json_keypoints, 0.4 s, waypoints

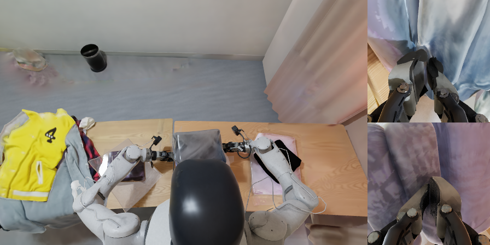R 429 -189 126, 13 89 -43, -6 -43 -90, 0. L 378 105 117, 7 -90 -43, 5 -43 90, 0. Camera 77 26 1247, 42 1 -91, -1 -100 -1
{"right": {"points": [412.9, -296.0, 178.4, 429.2, -184.7, 135.4, 427.9, -193.3, 117.4]}, "left": {"points": [370.1, 212.4, 169.0, 378.5, 100.3, 126.1, 377.6, 108.9, 108.1]}}

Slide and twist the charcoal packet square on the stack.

{"right": {"points": [409.7, -291.4, 173.7, 424.2, -179.2, 132.6, 423.0, -187.5, 114.4]}, "left": {"points": [376.9, 206.1, 166.0, 385.0, 93.2, 125.1, 384.5, 101.5, 107.0]}}
